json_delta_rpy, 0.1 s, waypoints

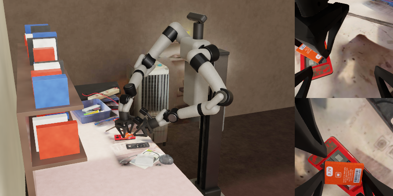R 463 125 25, -6 8 -100, 80 60 0, 52. L 396 103 24, 78 -41 -47, -47 -88 -2, 89. Camera 912 1700 830, -32 -88 -34, -94 34 0

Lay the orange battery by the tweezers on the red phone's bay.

{"right": {"position": {"x": 0.3, "y": 0.3, "z": -0.1}, "grip": 0.73}, "left": {"position": {"x": -4.9, "y": 1.2, "z": -8.7}, "rotation": {"roll": 0.2, "pitch": 1.5, "yaw": 0.0}}}
